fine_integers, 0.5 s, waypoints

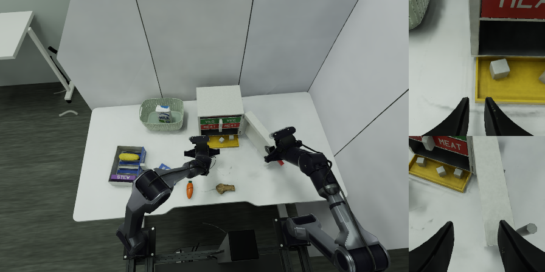R 279 -236 230, 62 25 -74, 37 -93 -1, 41. L 378 33 60, 69 0 -73, -1 -100 -1, 14. Camera -99 32 1038, 48 -1 -88, -7 -100 -2
27915,-23619,22993,-27594,-5199,-10615,4066,37835,3251,6005,-29164,188,-11642,1397

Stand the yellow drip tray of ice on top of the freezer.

27917,-23619,22995,-27607,-5205,-10619,3978,42201,3113,1717,-29228,215,-11841,1454
